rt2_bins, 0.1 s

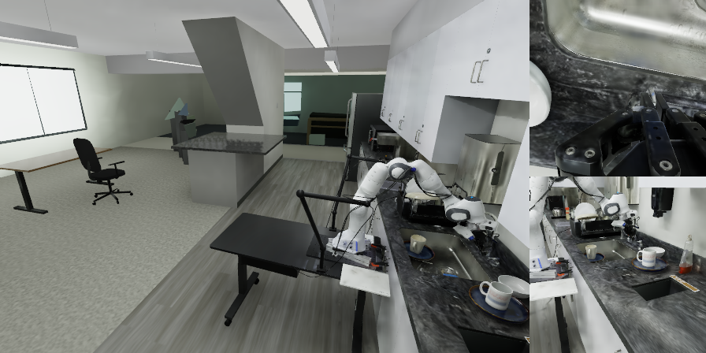R 687 -56 237, 35 2 -94, -24 97 -7, 7. Camera -16 -1718 1137, -34 88 -32, 93 36 0

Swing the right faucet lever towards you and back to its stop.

0 129 126 128 126 128 133 255
